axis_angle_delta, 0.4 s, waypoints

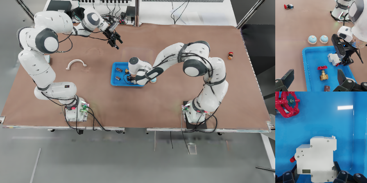R 235 12 25, -2 -2 -100, 0 -100 2, 65. L 463 142 258, -37 -66 -65, -93 25 27, 84. Camera -313 -11 1170, 37 0 -93, 2 -100 1

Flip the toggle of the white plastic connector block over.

right position: 0.8 0.4 -0.4; rotation: 0.00 -0.94 0.35 1.5; gripper: 2.5
left position: 0.0 0.0 0.0; gripper: 8.3
